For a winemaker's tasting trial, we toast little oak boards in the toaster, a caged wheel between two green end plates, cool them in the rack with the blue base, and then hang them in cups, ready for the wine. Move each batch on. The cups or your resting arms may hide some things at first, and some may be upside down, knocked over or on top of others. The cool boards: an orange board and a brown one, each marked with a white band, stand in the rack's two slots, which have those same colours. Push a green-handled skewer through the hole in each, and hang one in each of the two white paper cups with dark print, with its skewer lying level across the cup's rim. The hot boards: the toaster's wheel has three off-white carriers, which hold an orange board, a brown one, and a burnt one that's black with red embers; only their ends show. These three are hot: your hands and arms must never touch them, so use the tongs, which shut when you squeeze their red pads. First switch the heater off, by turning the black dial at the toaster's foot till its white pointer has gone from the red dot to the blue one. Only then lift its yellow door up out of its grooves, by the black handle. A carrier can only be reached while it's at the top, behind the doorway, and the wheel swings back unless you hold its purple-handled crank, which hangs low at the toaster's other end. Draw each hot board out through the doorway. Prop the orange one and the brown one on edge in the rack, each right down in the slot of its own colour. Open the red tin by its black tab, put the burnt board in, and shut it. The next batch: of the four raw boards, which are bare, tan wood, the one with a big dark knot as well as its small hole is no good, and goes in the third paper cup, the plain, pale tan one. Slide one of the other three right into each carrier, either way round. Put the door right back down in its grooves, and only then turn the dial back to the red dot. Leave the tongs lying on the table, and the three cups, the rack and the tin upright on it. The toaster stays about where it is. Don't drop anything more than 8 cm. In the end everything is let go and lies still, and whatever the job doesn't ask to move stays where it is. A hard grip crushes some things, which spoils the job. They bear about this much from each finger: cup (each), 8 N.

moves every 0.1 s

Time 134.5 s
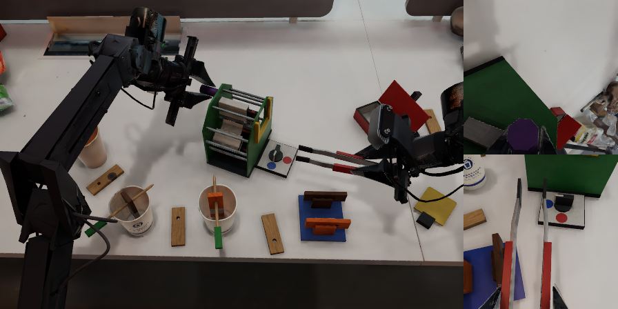C555 R551653349424561523531503595031 L485649393560572535532438572018

R480489528502509499500 L502501497
R487491522502507499500 L502501498
R490494518502506500500 L501501498
R490497515502505500500 L501501498
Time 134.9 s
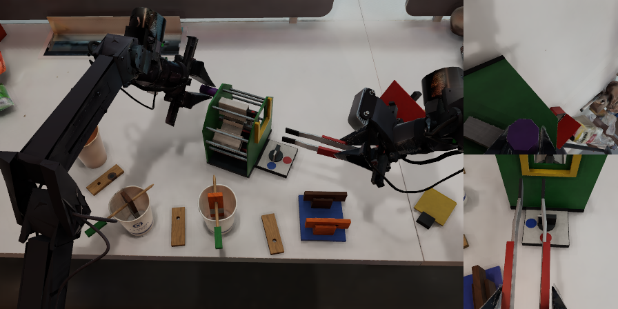C555 R545650355426561529538502592030 L485649393560572535532438572018

R490497515502503499500 L501501498
R491497514502503499500 L502501498
R494497512502503499500 L501501498
R496498510502502499500
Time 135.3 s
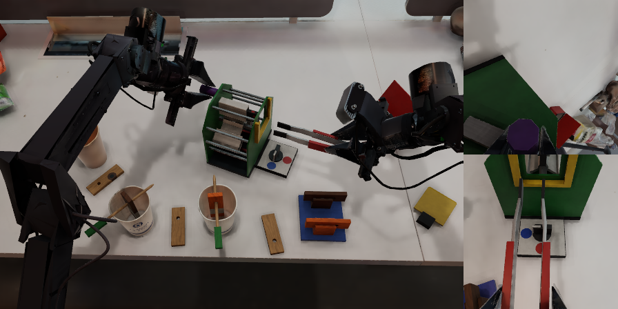C555 R542650357427562530540503592030 L485649393560572535532438572018

R497498509503501500500
R496498509503501500500
R494498509503501500500
R494499509
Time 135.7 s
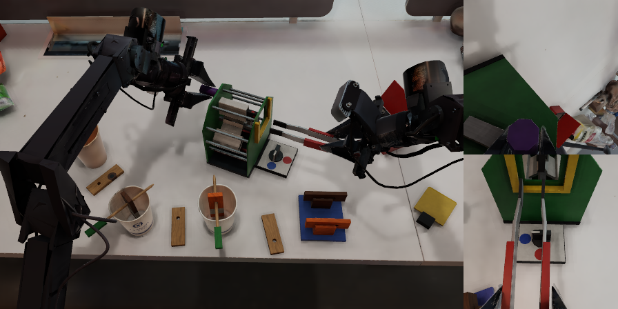C555 R540650358427561530540503591030 L485649393560572535532438572018

R497498508503501499500
R500498507503501499500
R501498507
R501498507
R501498506
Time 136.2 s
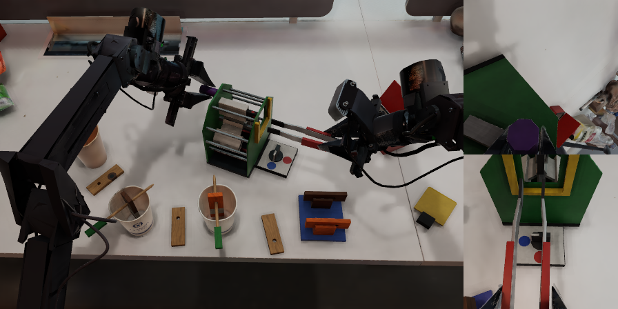C555 R539650359427561530540503591030 L485649393560572535532438572018

R501498506
R500498505
R500499503
hold
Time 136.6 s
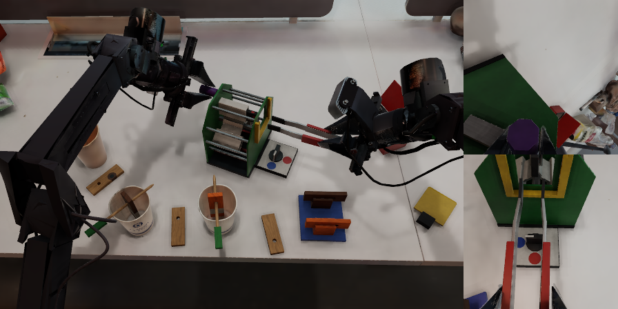C555 R539649360428561532541500591030 L485649393560572535532438572018

hold
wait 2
R496500502
R493500504
R489500506
